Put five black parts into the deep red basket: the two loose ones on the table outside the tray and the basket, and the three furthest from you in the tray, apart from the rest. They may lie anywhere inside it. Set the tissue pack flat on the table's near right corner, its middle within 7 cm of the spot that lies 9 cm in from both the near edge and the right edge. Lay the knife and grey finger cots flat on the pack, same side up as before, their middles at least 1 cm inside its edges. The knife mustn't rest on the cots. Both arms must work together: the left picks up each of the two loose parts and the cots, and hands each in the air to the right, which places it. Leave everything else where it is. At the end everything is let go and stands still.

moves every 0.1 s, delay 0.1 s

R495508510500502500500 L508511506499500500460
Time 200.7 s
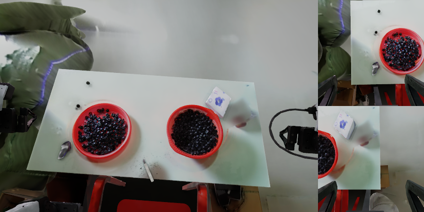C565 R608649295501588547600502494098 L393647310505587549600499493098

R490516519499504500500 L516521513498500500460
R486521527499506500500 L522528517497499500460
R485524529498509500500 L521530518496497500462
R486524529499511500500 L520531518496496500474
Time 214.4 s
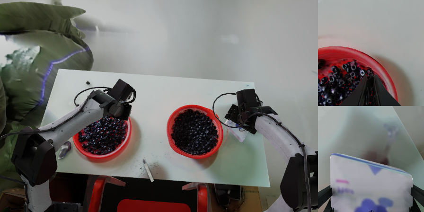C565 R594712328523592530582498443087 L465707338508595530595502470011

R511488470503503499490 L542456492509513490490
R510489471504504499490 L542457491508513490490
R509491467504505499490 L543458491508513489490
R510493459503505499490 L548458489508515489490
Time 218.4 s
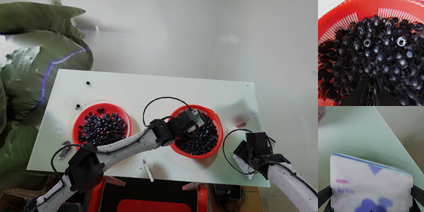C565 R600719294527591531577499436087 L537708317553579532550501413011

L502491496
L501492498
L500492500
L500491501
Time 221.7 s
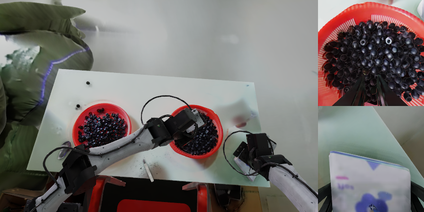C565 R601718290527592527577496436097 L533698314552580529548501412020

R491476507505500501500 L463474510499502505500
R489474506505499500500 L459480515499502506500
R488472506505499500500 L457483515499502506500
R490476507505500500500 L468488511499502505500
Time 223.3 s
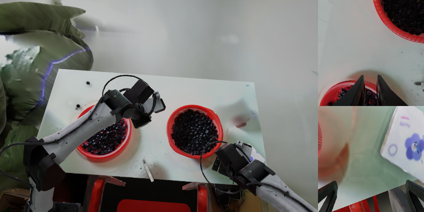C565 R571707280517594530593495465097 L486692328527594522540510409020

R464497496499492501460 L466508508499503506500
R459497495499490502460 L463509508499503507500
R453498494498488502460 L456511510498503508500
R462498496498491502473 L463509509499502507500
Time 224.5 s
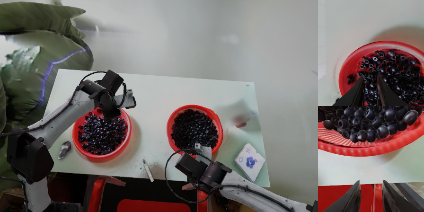C565 R538707277506596528600494498032 L454702337509598516532513406020

R459501495496486501500 L462513508499502509500
R455501497496485501500 L461514509499503509500
R449502496495483501500 L455518510498503510500
R459503495496486501500 L463516509499502508500
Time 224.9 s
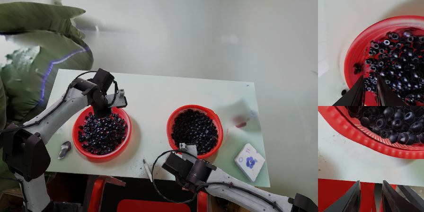C565 R526707278502597526599495510032 L442705340502599515529514405020

R458503495495485501500 L473521508499502507500
R454503495495484500500 L482527505498502505500
R446503496495482501500 L483532504497501505500
R460504494496485501500 L484529501496500504500
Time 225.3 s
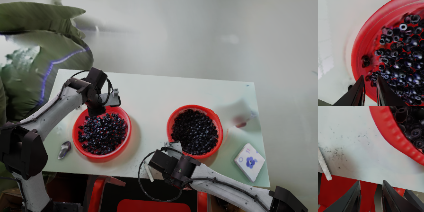C565 R513707279498597522597496524032 L437708344499598519526518405020

R461505494496486501500 L487526499495499504500
R461505494496486501500 L491521498495499503500
R457506494496486501500 L493519499496499503500
R463507492495486500500 L493518499496499503500
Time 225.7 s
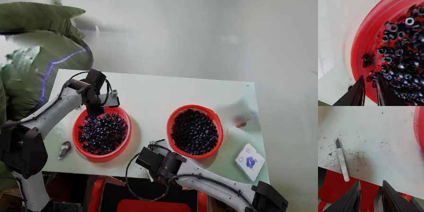C565 R504708280496598520594497533032 L436709344498598518526518405020

R469506492496488501500 L493518499496499503500
R475509493497490501500 L494515499496499502500
R480512492497492501500 L495508500
R483514492497494500500 L498503500
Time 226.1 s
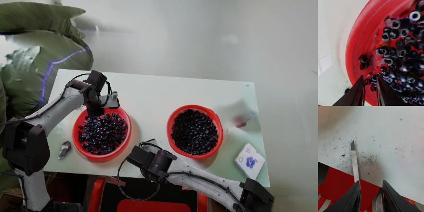C565 R499709280495598517592497540032 L434714343495599514526515405020

R483515492498494501500
R482513493498495501500
R483513493498495501500
R484514492498495501500
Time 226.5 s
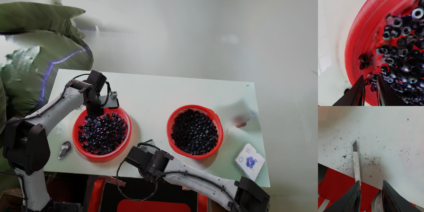C565 R498711281496599517591497541032 L434714343495599514526515405020

R485511492498495501500
R486509492498495502500
R487508493498496501500
R488507493498496501500
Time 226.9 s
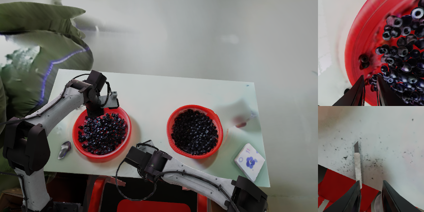C565 R497712281495599516591498542032 L434714343495599514526515405020

R489507492498496501500
R488507492498496501500
R490506494499497501500
R493503496
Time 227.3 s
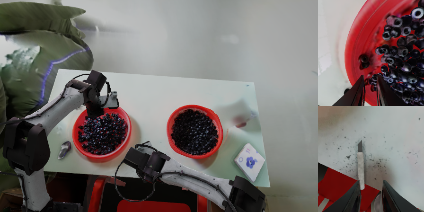C565 R495714279495599515589498545032 L434714343495599514526515405020

R496500499
R497499501
R499499501
hold
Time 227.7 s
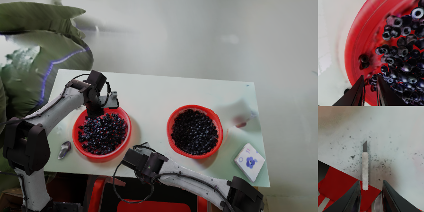C565 R494714279493599515589499545032 L434714343495599514526515405020

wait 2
R496511500500502499500 L497507502
R492518500 L495513504
R492520499499503499500 L494515504
R495518499499503499500 L493516501
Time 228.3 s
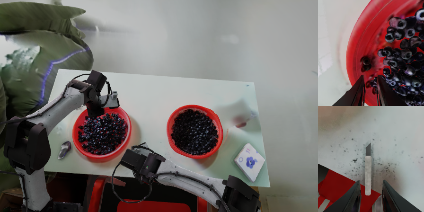C565 R492719279495599514589498546032 L433716345495599515526516405020

R496513501500504500500 L494515501
R496511501500503501500 L495513501
R498509500500503500500 L496511500
R501508499 L496510499
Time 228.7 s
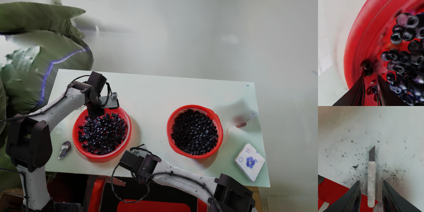C565 R490723279494599514589499545032 L433720346495599515526515405020

R502509499 L497510499
R502509499 L496509498
R504508499 L497510496
R506507498 L497510495
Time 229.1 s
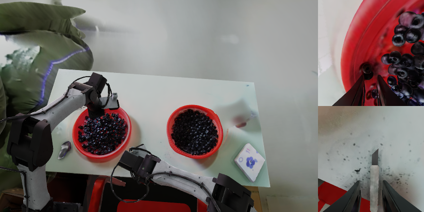C565 R490724279493599515589499545032 L433722346495599515526515405020

R506505498 L498509495
R506505498 L498507495
R506505498 L498506494
R506505498 L498505494
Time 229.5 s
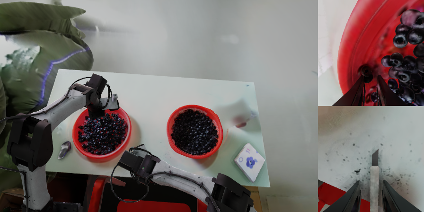C565 R490724279493599515590500544032 L432723346495599516526516405020

R506505498 L499505494
R504504499 L498505494
R503502499 L498505494
R503502499 L499505494
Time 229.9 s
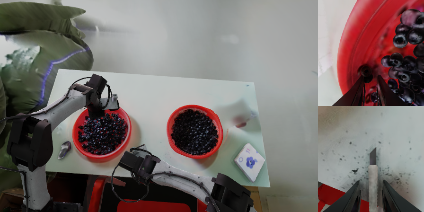C565 R490725279494599514590499543032 L432723346495599516526516405020

R503502499 L499505494
R502502499 L498505494
R503502499500500499474 L499505494499500500487
R502502499500500499474 L499505494499500500487
R504502500500500499490 L499505491497500500495
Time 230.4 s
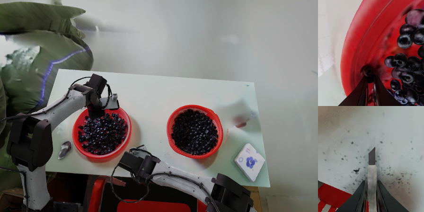C565 R490725279493599514590500543011 L432723347495598517526518405011

R504502501 L499505491497500500500
R504502501 L500505491497500500500
R504502501 L500505491497500500490
R504502501 L500505491497500500490
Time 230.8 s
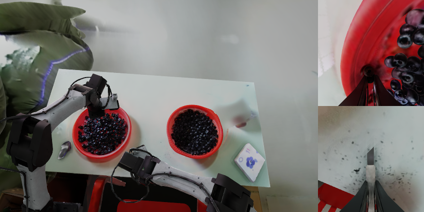C565 R490725279493599514590500543011 L432723347495598518526518405011

R504502501 L500505491497500500490
R504502501 L500505492497500500490
R504502501 L500505492497500500490
R504502501 L500505492
R504502501 L500505493
R504502501 L500505492
R504502501 L500505492
R504502501 L500505492497500499514
R504502501 L500505492497500499508
R504502501 L500505492497500500505
R504502501 L499504495
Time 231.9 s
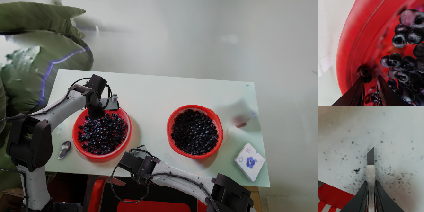C565 R490725279493599515590500543011 L432723346495599517526517405019

R504502501 L499504495
R504502501 L499504495
R504502501 L499504496
R504502501 L499504496
R504502501 L499504496
R504502501 L499500495
R504502501 L500495494
R504502501 L500489494
R504502501 L500484494
R504502501 L502475495
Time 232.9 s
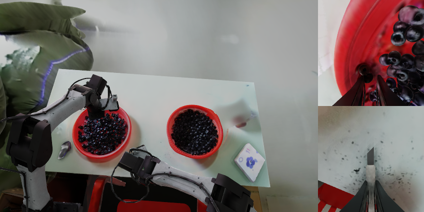C565 R490725279493599515590500543011 L431723343494599513526514404019

R504502501 L505467499503500498500
R504502501 L504468503504499498500
R504502501 L504471505505499498500
R504502501 L505475509506499498500
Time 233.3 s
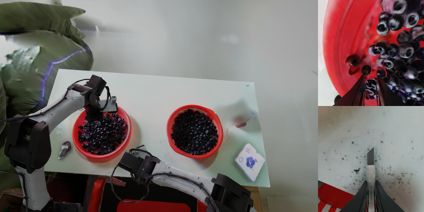C565 R490725279493599515590500543011 L431721341493599510526512404019

R504502501 L506476510506499497500
R504502501 L505476510506499497500
R504502501 L506476510506499498500
R504502501 L506478510506499497500
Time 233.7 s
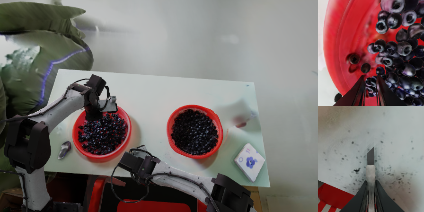C565 R490725279493599515590500543011 L431719341492599510526511404019

R504502501 L505483511506499497500
R504502501 L503489507504500498500
R504502501 L502496503
R504502501 L502500502
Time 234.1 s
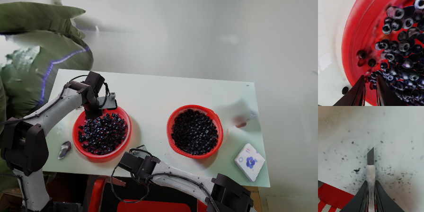C565 R490725279493599515590500543011 L432715342494599514527515405019

R504502501
R504502501
R504502501
R504502501
R504502501
R504502501
R504502501 L500502500500496500507
R504502501 L500502500500492499507
R504502501 L501502501500485498500
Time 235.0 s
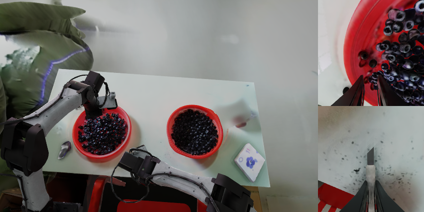C565 R490725279493599515590500543011 L432714343495599515529515406025

R504502501 L501502502500480497500
R504502501 L501504502499476496500
R504502501 L501507499498474496500
R504502501 L500510498497473496500
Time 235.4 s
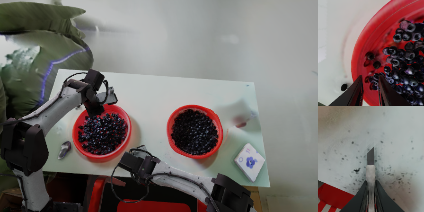C565 R490725279493599515590500543011 L433712345496598518549517414025

R504502501 L499513497496473496500
R504502501 L499515497496473496500
R504502501 L499517496495473496500
R504502501 L499518496494473496500
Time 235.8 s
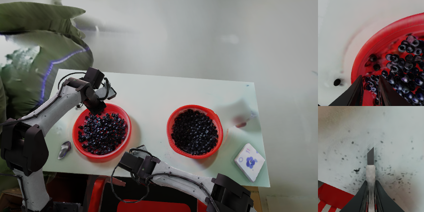C565 R490725279493599515590500543011 L434711346498598518570514430025

R504502501 L499518497494472496500
R504502501 L499517497495472496500
R504502501 L499517497495472497500
R504502501 L498517497495472497500
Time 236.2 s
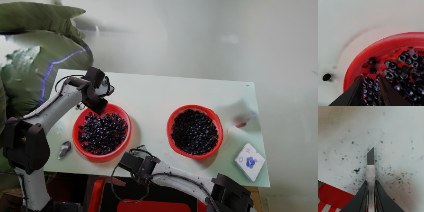C565 R490725279493599515590500543011 L435711347499599517586510450025

R504502501 L498518497495473497500
R504502501 L498519496495473497500
R504502501 L498518497495472497500
R504502501 L498518498495472497500
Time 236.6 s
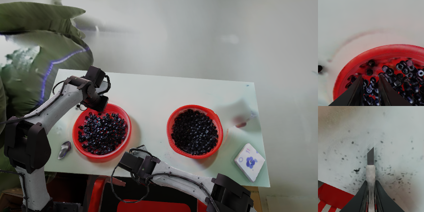C565 R490725279493599515590500543011 L436712347500599517596505474025

R504502501 L498517498495473497500
R504502501 L497518496494477497500
R504502501 L497518496494481498500
R504502501 L496518495494487500500
